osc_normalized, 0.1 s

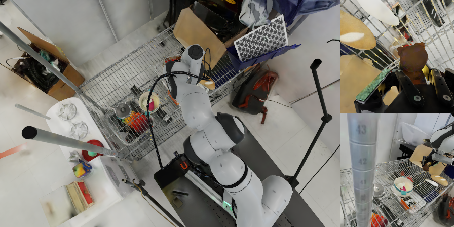R 753 -170 61, 27 -8 -96, 55 83 9, 44. Camera 313 212 1271, 19 -13 -97, -54 -84 0

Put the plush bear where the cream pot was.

[0.052, -0.003, -0.058, 0.004, -0.001, 0.002, 0.92]
